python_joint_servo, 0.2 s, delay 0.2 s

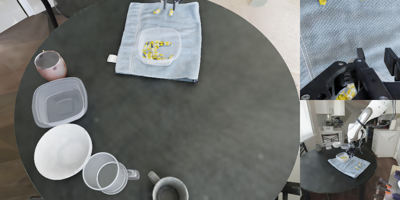R joints 3 14 -6 -133 8 149 7, 534 -24 117, 4 2 -100, 27 96 3, 33. Camera 1219 -107 655, -45 0 -89, 1 100 0
arm.servo_j([0.059, 0.241, -0.109, -2.319, 0.135, 2.596, 0.125])
arm.gripper.move(0.033)

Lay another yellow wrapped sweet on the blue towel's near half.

arm.servo_j([0.004, 0.562, -0.134, -1.799, 0.127, 2.352, 0.172])
